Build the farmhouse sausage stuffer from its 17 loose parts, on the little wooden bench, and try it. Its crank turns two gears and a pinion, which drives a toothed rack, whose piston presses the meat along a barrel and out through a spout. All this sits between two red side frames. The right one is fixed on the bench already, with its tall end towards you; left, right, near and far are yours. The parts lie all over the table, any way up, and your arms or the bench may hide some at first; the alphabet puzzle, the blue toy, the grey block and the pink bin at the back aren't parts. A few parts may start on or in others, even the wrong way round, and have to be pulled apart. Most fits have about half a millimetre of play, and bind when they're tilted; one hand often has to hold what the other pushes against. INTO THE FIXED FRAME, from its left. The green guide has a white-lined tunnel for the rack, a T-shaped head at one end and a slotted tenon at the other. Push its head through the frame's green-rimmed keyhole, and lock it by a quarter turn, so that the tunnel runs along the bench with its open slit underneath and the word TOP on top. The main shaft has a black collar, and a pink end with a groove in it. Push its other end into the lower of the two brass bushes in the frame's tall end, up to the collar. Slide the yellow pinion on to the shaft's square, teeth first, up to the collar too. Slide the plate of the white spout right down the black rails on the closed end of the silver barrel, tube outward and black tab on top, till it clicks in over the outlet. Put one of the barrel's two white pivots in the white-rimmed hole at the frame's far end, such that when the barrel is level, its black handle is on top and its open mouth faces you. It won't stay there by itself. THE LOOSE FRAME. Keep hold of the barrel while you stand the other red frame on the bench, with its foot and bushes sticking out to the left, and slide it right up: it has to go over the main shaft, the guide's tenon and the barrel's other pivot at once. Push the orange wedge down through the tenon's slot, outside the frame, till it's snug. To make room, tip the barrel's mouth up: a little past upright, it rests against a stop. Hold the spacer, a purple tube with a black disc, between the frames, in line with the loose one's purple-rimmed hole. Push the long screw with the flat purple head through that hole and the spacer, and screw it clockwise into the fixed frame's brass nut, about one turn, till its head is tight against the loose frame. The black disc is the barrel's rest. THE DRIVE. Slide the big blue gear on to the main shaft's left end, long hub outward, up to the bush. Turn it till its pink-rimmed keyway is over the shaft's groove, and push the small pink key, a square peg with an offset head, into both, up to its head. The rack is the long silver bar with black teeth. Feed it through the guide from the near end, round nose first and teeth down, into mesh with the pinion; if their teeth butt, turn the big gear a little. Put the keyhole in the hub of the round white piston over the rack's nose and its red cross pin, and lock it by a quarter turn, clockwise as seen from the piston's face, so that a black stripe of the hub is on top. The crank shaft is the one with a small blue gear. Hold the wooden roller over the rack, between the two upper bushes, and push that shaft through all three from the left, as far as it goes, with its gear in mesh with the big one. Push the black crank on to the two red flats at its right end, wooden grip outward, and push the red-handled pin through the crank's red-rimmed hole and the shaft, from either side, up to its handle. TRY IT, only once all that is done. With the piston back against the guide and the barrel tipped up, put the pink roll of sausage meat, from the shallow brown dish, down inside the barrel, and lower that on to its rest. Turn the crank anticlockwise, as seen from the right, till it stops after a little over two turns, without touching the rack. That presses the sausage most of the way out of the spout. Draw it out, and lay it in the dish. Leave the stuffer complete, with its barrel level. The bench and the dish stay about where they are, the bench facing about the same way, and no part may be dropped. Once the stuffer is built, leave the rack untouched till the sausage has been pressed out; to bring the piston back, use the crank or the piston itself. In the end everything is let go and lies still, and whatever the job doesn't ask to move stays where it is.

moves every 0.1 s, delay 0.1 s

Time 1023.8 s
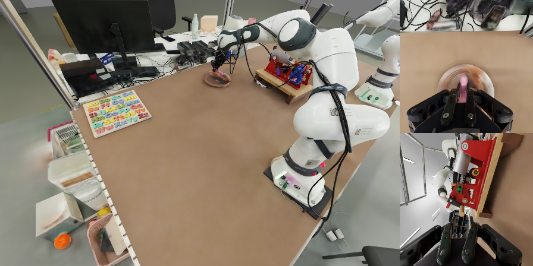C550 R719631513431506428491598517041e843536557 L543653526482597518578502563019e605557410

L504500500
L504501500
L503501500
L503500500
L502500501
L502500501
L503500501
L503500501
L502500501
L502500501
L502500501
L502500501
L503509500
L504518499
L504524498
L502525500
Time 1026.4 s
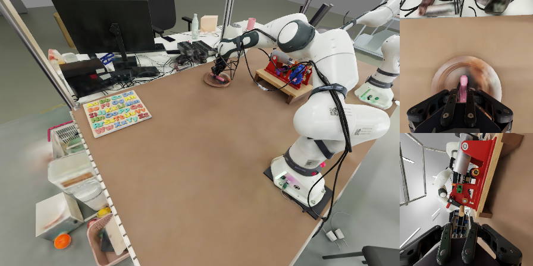C550 R719631513431506428491598517041e843536557 L545663521484597515578503563019e606559411

L497510510504501500490
L497508511504501500490
L497507512504501500490
L497507511504501500490
L497507511504501500490
L497507511504501500490
L497507511504501500490
L497507511504501500490
L497507509503501500490
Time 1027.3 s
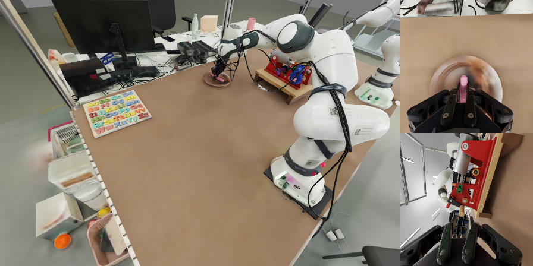C550 R719631513431506428491598517041e843536557 L545664522483597516578503563019e606560411

L497505507
L497502506
L498501506
L498501506
L498501506
L498501505
L498501505
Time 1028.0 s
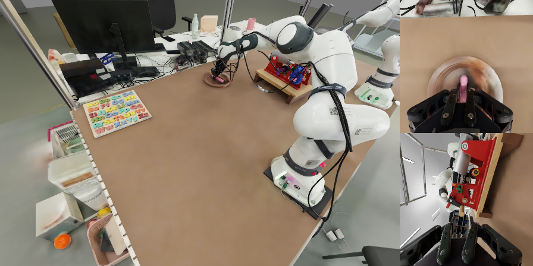C550 R719631513431506428491598517041e843536557 L545665523483597518578502563019e606561412

L498501504
L499501504
L499501503
L499501503
L499501503
L499501503
L499501503
L499501503
L499501503
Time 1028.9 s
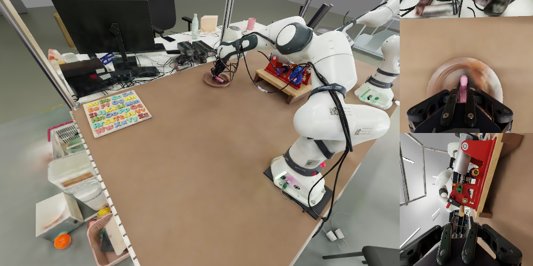C550 R719631513431506428491598517041e843536557 L545665523483597518578502563019e606561412

L499501502
hold
hold
hold
hold
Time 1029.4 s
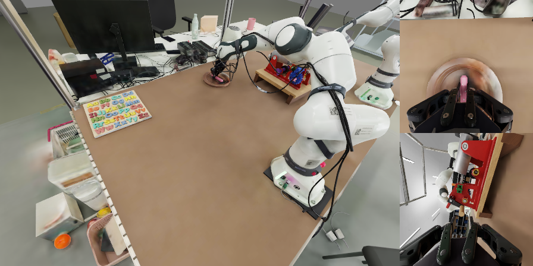C550 R719631513431506428491598517041e843536557 L544665524483597519578501562019e605562412

L501501499500500500520
L501501499500500500520
L501501499499500500519
L501500499500500500511
hold
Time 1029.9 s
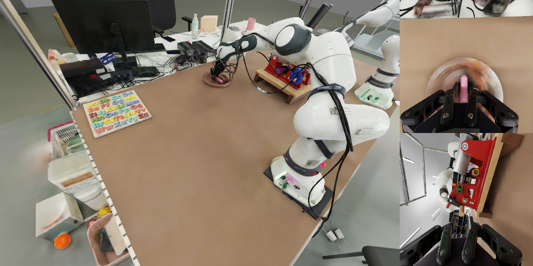C550 R719631513431506428491598517041e843536557 L544666524484597519578501562037e605562412

L501498500
L501498500
L501498500
L501498500
L501498500
L501498500
L501498500
L500498499
hold
L501490498
L502482497
L505467493
L508455489
L511445482
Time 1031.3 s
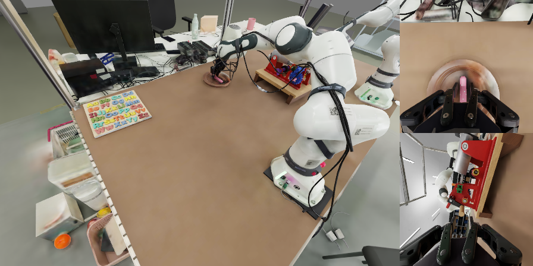C550 R719631513431506428491598517041e843536557 L544662526484596521578500562038e606560411

L514440473497499500500
L516439467495499499500
L517439463495499499500
L516441461494500500500
L516442460494499500500
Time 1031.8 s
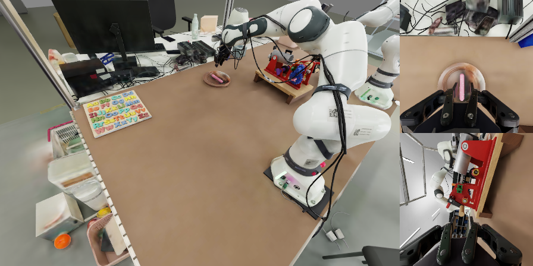C550 R719631513431506428491598517041e843536557 L548640525484596523578498562038e610547407

L512460464495499500500
L508478469495499500500
L504494472495498500500
L501501476495498501500
L501502479495498501500
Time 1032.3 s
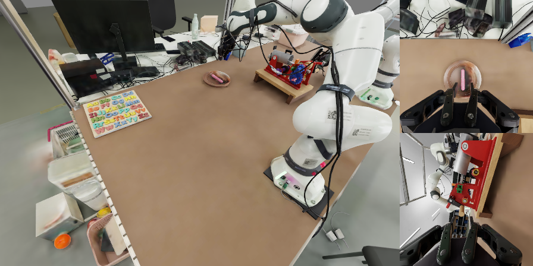C550 R719631513431506428491598517041e843536557 L551628521485596523579498561038e612537401

L501500481496499501500
L501498482496499502500
L501497482496499502500
L500497483496499502500
L500497483496499502500
L499497483496498501500
L499497483496498501500
L499497483496498501500
L499497483496498501500
L499497483496498501500
L500496485497498501500
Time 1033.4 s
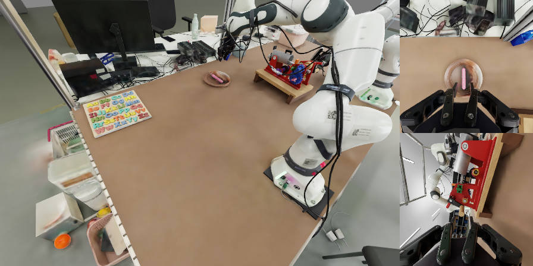C550 R719631513431506428491598517041e843536557 L551629519485597521579499561038e613537401

L502496488
L503497493
L502499495
L501500497
L501500498
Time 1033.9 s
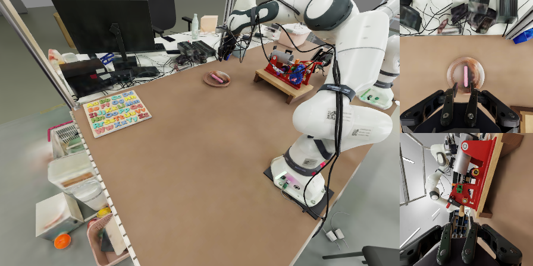C550 R719631513431506428491598517041e843536557 L551628516484597519579501562038e613535400

L501500498
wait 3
L515495500500499499462
L529491501500500498462
L542488502500501496465
L533490501500501497476
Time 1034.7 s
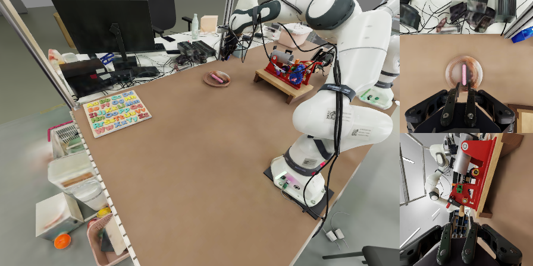C550 R719631513431506428491598517041e843536557 L556627516485597519579500562019e615534399

L533490500500501497486
L534490499500501496500
L540489500500501496500
L531491500500500496500
L534491501500500496500
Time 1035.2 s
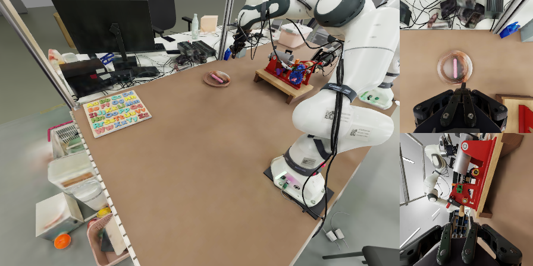C550 R719631513431506428491598517041e843536557 L570623517490598519580497560000e619531396

L536490501500501496500
L542489502500501495500
L533491502500501496500
L535490502500501496500
L537490502500501496500
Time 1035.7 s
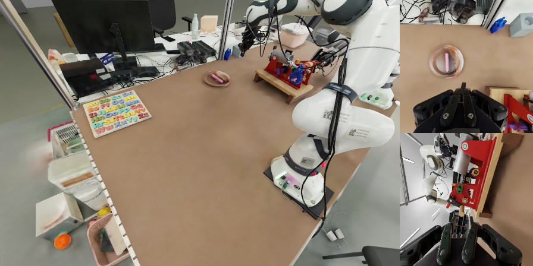C550 R719631513431506428491598517041e843536557 L583619517494598519580493560000e622528393

L543489503500501496500
L533491503500500497500
L534490503500500497500
L536489504500501496500
L542488505500501496500
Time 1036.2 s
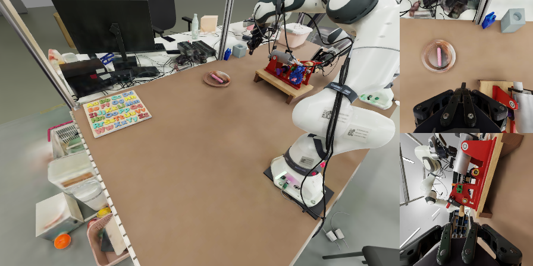C550 R719631513431506428491598517041e843536557 L597616517498598519580491559000e625526391

L532490505500501497500
L534489506500501497500
L536487507500501497500
L542485509500501496500
L532488509
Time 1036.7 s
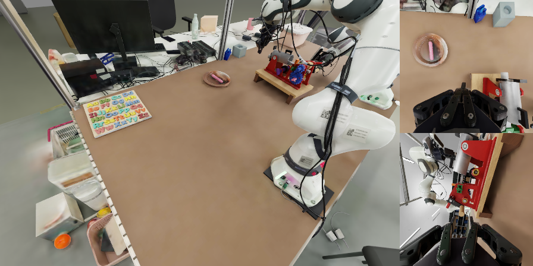C550 R719631513431506428491598517041e843536557 L611612517502598518581488558000e627525389

L533487510
L535487510500501497500
L542486511500501497500
L533488510
L535488511500500497500
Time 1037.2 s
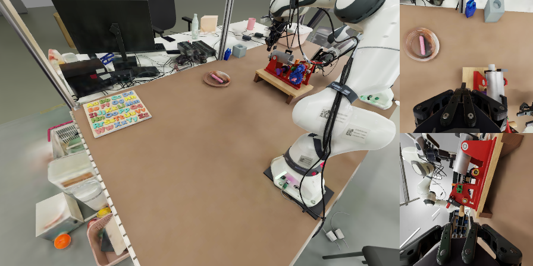C550 R719631513431506428491598517041e843536557 L624608517506598517581485557000e629524388

L537488511500500497500
L543487512500501497500
L533490512
L535491513500501497500
L537491513
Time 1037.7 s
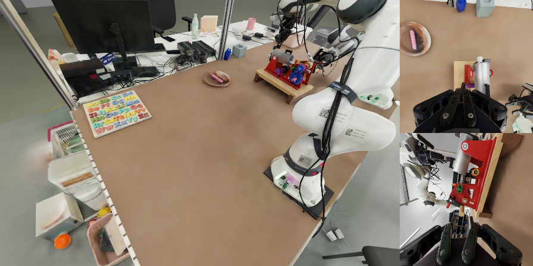C550 R719631513431506428491598517041e843536557 L638603517509598516581483556000e632525388

L540491515500501497500
L534494515
L531496516
L527498516500500498500
L525498516
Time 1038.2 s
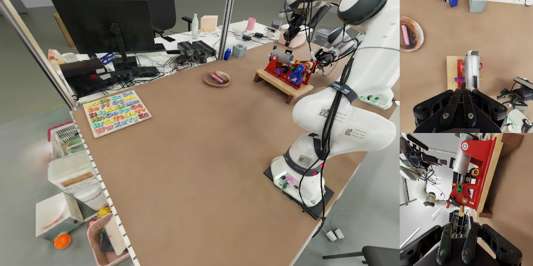C550 R719631513431506428491598517041e843536557 L649599517512598515581482555000e634526388

L523498516
L521499516
L518500515501500498500
L517501514
L516501514
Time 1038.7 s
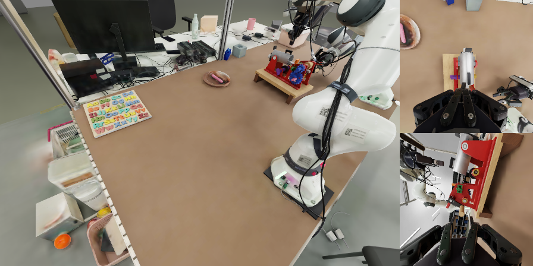C550 R719631513431506428491598517041e843536557 L655598518512598515581482555000e635527389

L516501513501501497500
L516501513
L514502513
L512502513
L510503512
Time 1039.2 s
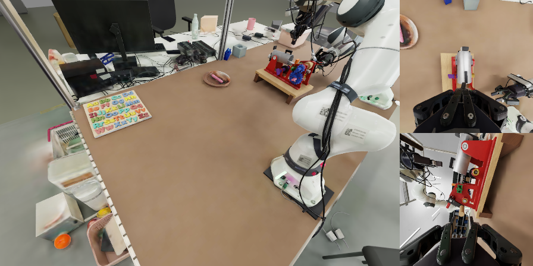C550 R719631513431506428491598517041e843536557 L658597518513598515582481555000e636528390

L509503512
L509503512
L509503512
L509503512
L509503512
L509504512
L507503512
L504500511
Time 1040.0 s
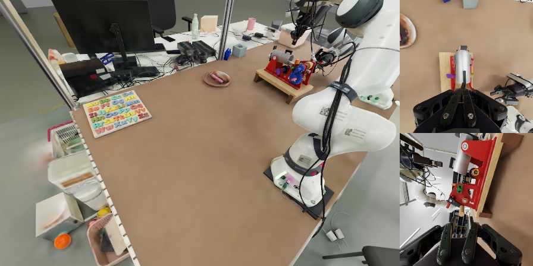C550 R719631513431506428491598517041e843536557 L660598519514598514581481555000e636529391

L503496509
L502493508
L502492507
L502493507
L502494506
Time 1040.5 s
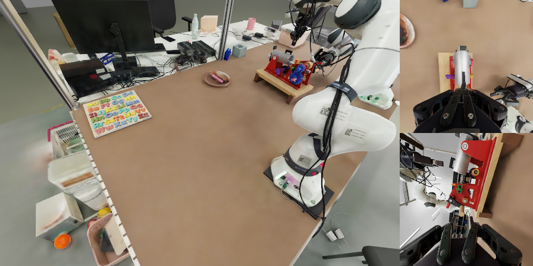C550 R719631513431506428491598517041e843536557 L660599520513598514581481555000e637530392

L502494506
L502494506
L502494506
L502494506
L502494506
L502495506
L502498504
L502500503
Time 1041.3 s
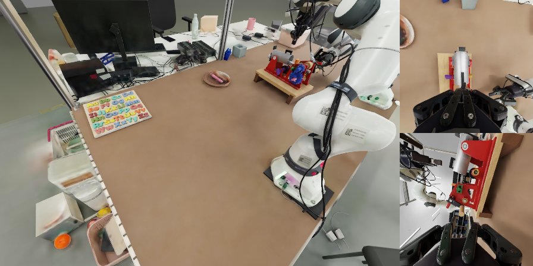C550 R719631513431506428491598517041e843536557 L660598521515598515581479555000e636531392

L502501502
L501500501
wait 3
L500510501
L499520501
L499526501
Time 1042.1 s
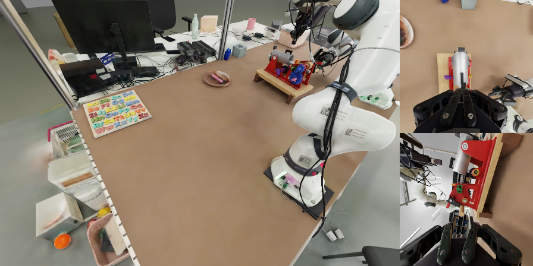C550 R719631513431506428491598517041e843536557 L660598521515598515581479555000e636531393

L498528501502500501500
L498521502
L499514501
L500509500
L500507499
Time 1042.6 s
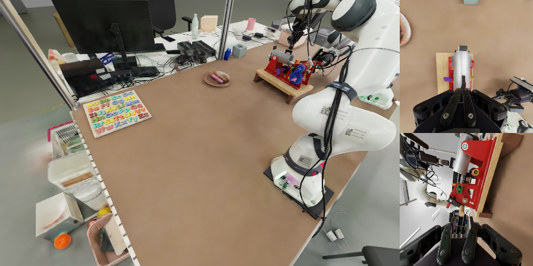C550 R719631513431506428491598517041e843536557 L660606522514598514581481556000e637533394

L501507498
L501507497
L502507496
L503506495
L503507495
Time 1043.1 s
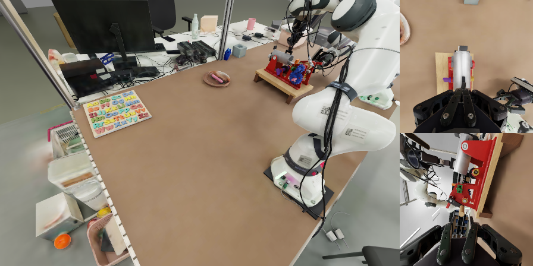C550 R719631513431506428491598517041e843536557 L660607522514598514580480556000e637533394

L503507494
L503508493
L503509492
L503510491
L502510491
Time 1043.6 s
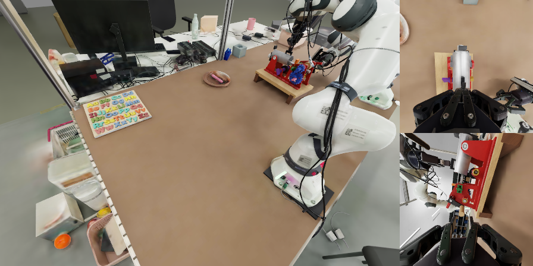C550 R719631513431506428491598517041e843536557 L661608522514598515580480556000e637533394

L502512491
L502513491
L501514491
L501513492
L501513492
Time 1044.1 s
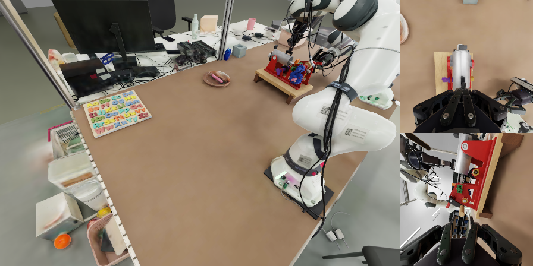C550 R719631513431506428491598517041e843536557 L661608522514598515580480556000e638532393

L501512493
L500512493
L500511493
L500511493
L500511494
L500511494
L499511493
L498510493
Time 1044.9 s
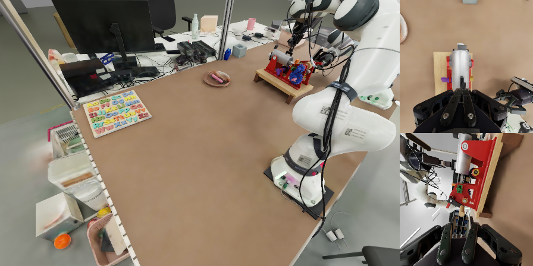C550 R719631513431506428491598517041e843536557 L662609522514598516580479556000e638532393

L498510493
L498510493
L498510493
L498510493
L497510492
L497509493
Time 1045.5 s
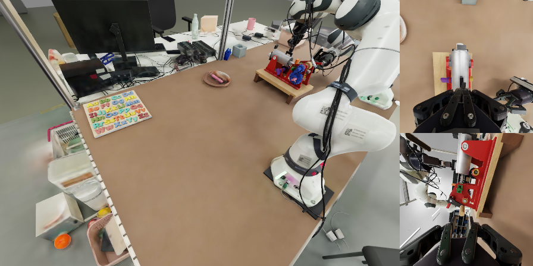C550 R719631513431506428491598517041e843536557 L662609522514597518581478555000e638531392

L497509493
L497509493
L497509493
L497509493
L497506494497500500500
L498503495497500500500
L498499496497500500500
L499496497497500500500
L499485497497500500540
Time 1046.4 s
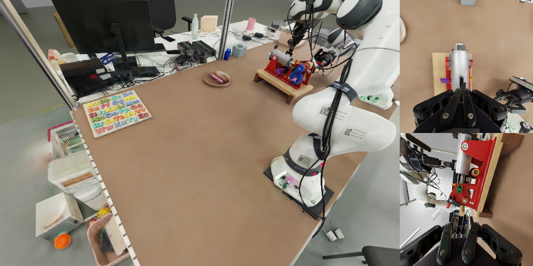C550 R719631513431506428491598517041e843536557 L662609522515597519581477554000e638530391

L498473497497500500540
L494456494497500500540
L488441493498500501540
L482430491498499501537
L477426488499499502528
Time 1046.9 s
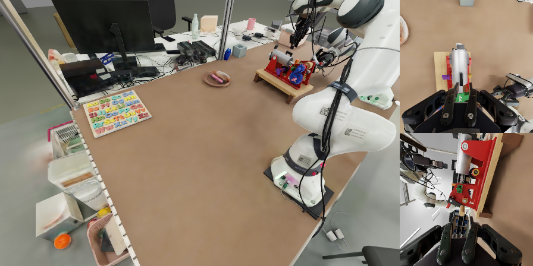C550 R719631513431506428491598517041e843536557 L662600519516597517581477554037e637528390

L479444491499498503518
L484465495499498503509
L489483498498498503500
L491493500498498503500
L491494501498498504500
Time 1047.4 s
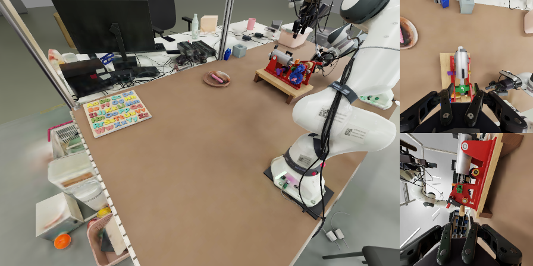C550 R719631513431506428491598517041e843536557 L659586517518597517581476553060e634524386

L491494502498498504500
L491494502498498504500
L491493503499498504500
L491493504499498504500
L491493504499498504500
L491493504499498504500
L491493504499498504500
L491493504499498504500
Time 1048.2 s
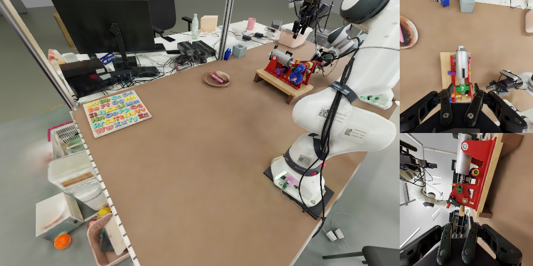C550 R719631513431506428491598517041e843536557 L659586516517597516582477553060e634524386

L493492505500498503500
L496492506
L499492506
L501493504
L502493504
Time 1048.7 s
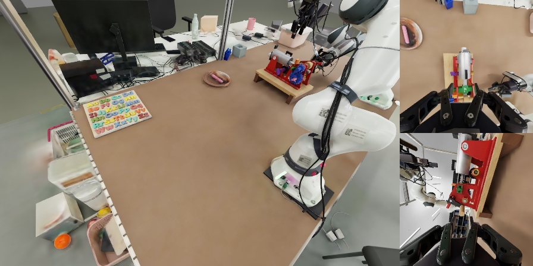C550 R719631513431506428491598517041e843536557 L656586516514598515582479554060e634525387

L502492504
L502492504
L502492504
L502492504
L501493503
L501494503
L501495502
L501495502
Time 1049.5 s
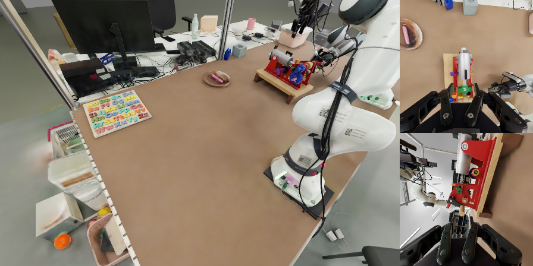C550 R719631513431506428491598517041e843536557 L656585517514598516581479554060e634525387

L501495502
L501495502
L501495502
L501496502
L501498502
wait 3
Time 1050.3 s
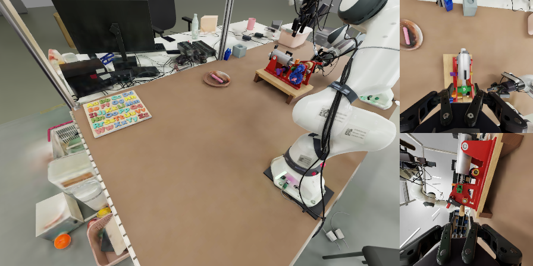C550 R719631513431506428491598517041e843536557 L657584517514598516581479554060e634525388

hold
hold
hold
hold
hold
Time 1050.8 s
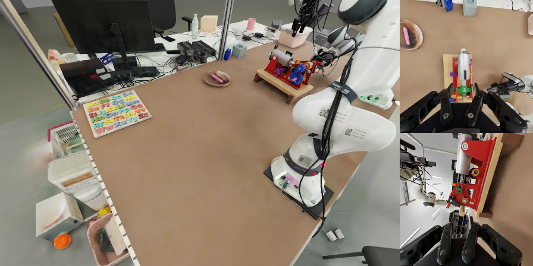C550 R719631513431506428491598517041e843536557 L657584517514598517581479554060e634525388

hold
hold
hold
hold
hold
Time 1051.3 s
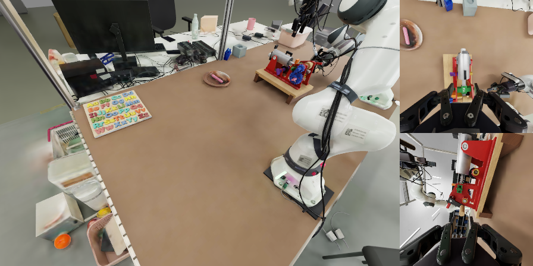C550 R719631513431506428491598517041e843536557 L657584517514598516581479554060e634525388

hold
hold
hold
